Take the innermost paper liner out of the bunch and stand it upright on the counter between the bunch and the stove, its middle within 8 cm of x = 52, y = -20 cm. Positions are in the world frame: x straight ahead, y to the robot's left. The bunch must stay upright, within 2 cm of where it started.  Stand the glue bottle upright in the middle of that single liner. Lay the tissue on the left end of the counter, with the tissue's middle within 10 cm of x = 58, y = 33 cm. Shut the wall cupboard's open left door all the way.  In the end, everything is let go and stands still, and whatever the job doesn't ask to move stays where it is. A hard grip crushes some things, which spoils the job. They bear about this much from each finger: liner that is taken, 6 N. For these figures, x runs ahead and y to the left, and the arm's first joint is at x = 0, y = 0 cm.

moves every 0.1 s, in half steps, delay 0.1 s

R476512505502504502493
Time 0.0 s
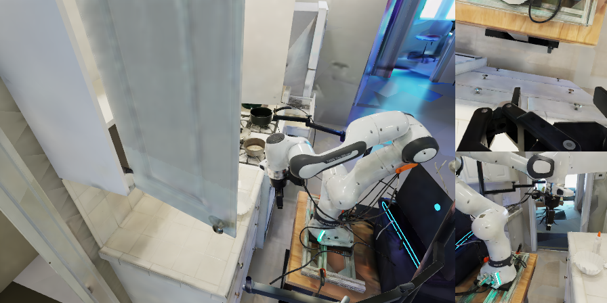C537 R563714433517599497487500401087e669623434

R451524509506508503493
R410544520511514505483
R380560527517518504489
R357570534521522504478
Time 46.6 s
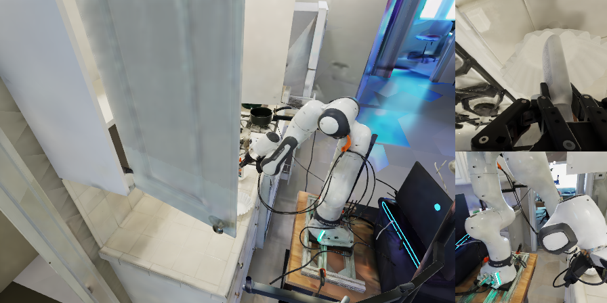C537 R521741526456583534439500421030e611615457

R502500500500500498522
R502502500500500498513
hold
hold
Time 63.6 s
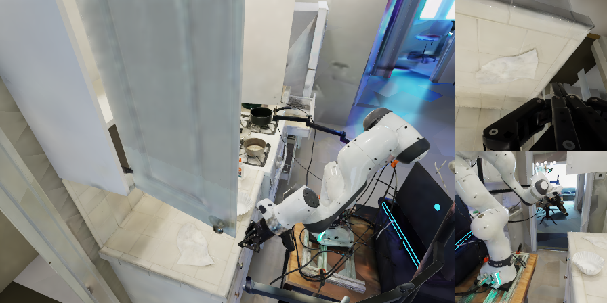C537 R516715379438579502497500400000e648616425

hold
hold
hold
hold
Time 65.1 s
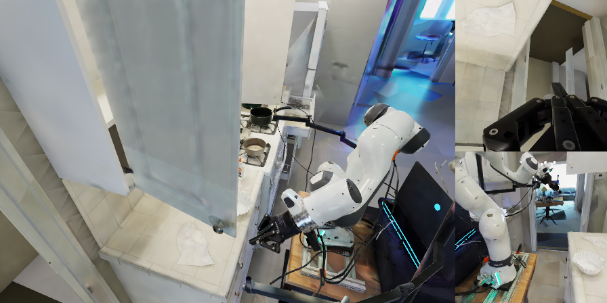C537 R523672358426567501506509401000e655617439

R520296514497518526500e478494561
R516296535495522527500e470494558
R519282548491526529500e462494560
R520288558487526528500e462494558
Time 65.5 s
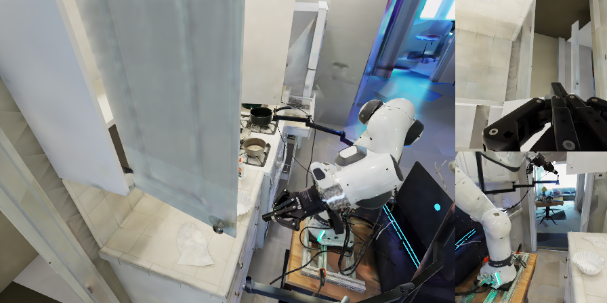C537 R530640358418556504500508400000e656617450

R515324561486526522500e463494546
R501378550490522515500e467494528
R488432534493516509500e471492509
R478468520497514506500
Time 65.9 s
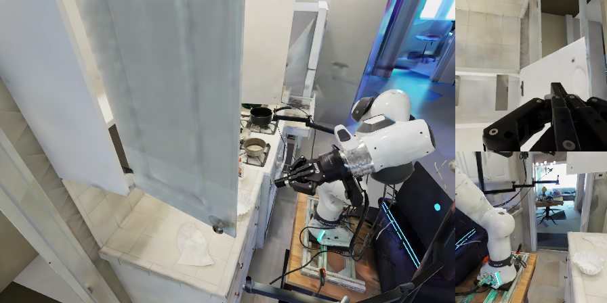C537 R536615365413549507492501400000e654618458

R475484513500512504500
R475488511500510504500
R475488509500510504500
R477488509500510504500
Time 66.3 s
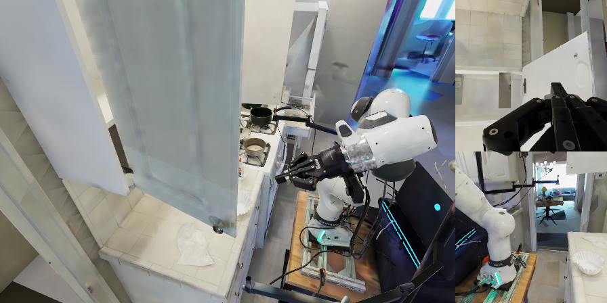C537 R536614366413548508491500400000e653617458

R479490506500508504500
R484492502
R492496499
hold
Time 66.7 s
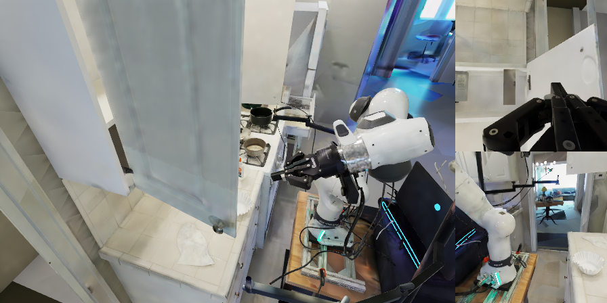C537 R533612367412547512487500401000e651617457

hold
R504498502
R504500504
R502500504
R502500504
R502500504
R502500504
R502500504
R502502504
R502502504
R500504502
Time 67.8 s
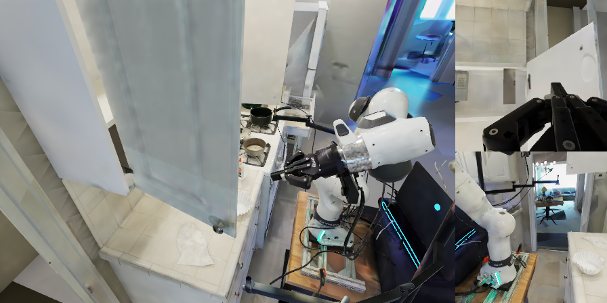C537 R533612366412547512487500401000e650616457

R500504502
R500504502
R500504502
hold
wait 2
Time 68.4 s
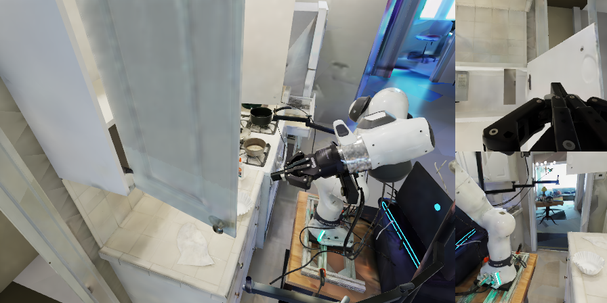C537 R533612367412547512487500401000e650616457

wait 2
R487496469500504500500
R473492441500510502500
R455486402500518502500
R438480372500524504500
R422478352498528502500
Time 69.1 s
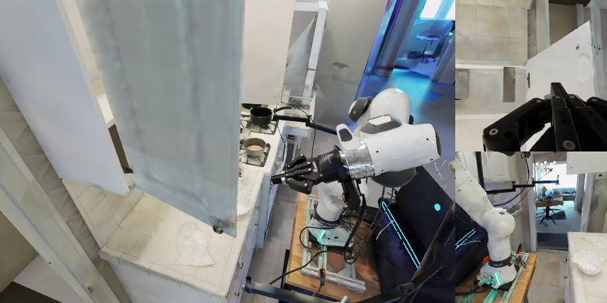C537 R532611361412545516483501401000e646615451

R413480342498528500500
R408484357496526498500
R408488371493522495500
R404494394491520493500
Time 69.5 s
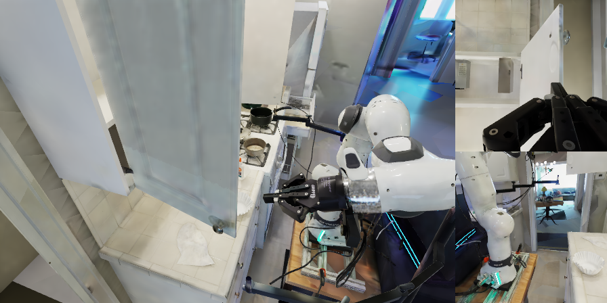C537 R523609343412540527472503404000e628613432

R406498408489518493500
R409504437489514491500
R411508461491510491500
R417506495493506491500
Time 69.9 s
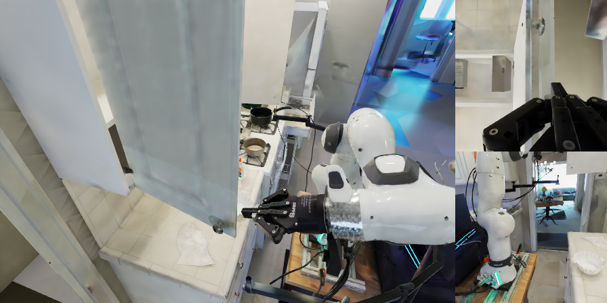C537 R510608333415540533464502407000e611618416

R424500518495502492500
R448496542497500494500
R469496552
R498500559498496496500
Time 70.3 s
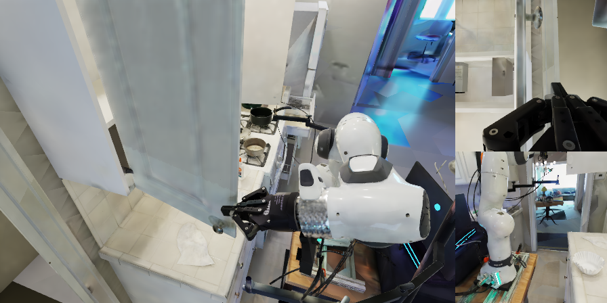C537 R500608336417542536461500408000e606620414

R521502566500496496500
R537504579499496494500
R540508592499496494500
R540508624499496490500
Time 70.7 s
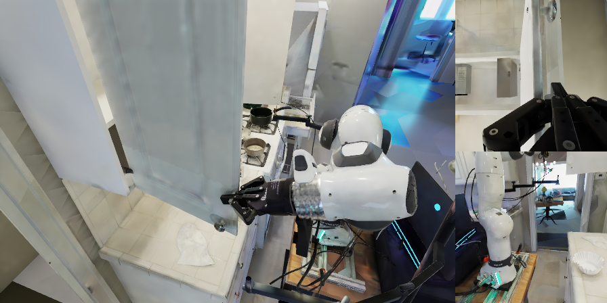C537 R501607344417544534461499408000e612616421

R538510651499498488500
R529510676497500486500
R517510691496500484500
R499512697494500483500
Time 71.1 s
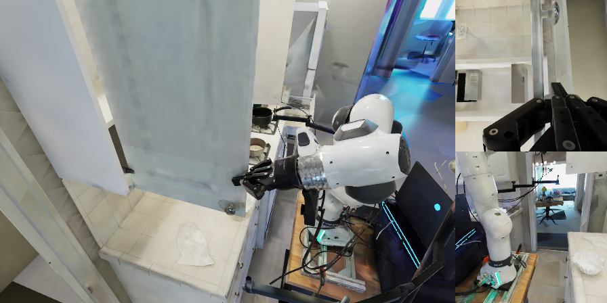C537 R508607361419550532462499407000e626612433

R487514695494500481500
R464514685494496483500
R444512675494494485500
R423514665495494487500
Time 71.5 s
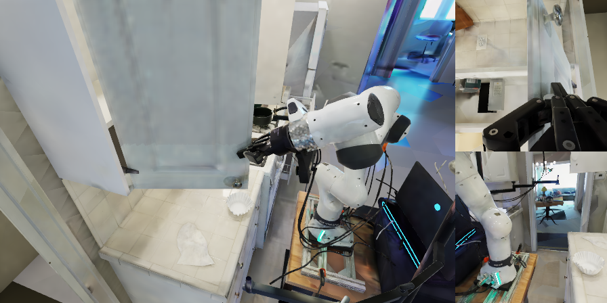C537 R511608388426559533460500408000e639613445

R408514655495494488500
R401518645495494490500
R412518636497494492500
R417512626498494496500
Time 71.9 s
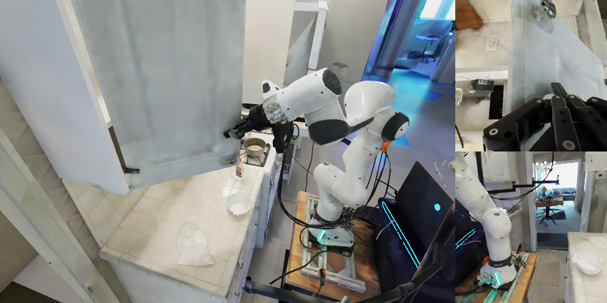C537 R500609415429563531460501408000e642613450

R414510620498494498500
R404508613498494498500
R393508608498494498500
R376506600
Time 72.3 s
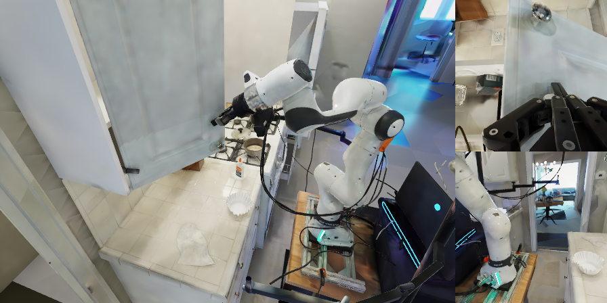C537 R488610435429563531461501408000e639613453

R363502593
R363496575
R366494561
R385490539
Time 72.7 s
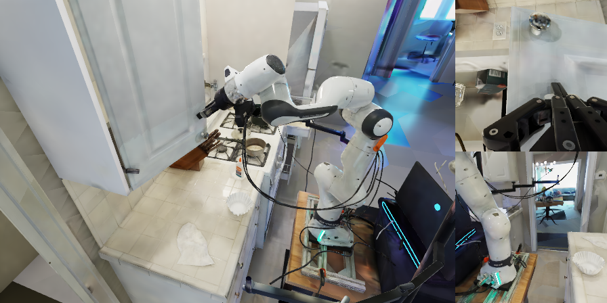C537 R473612450429564529462500408000e631612451

R404488522
R421484513
R431484510
R435484509
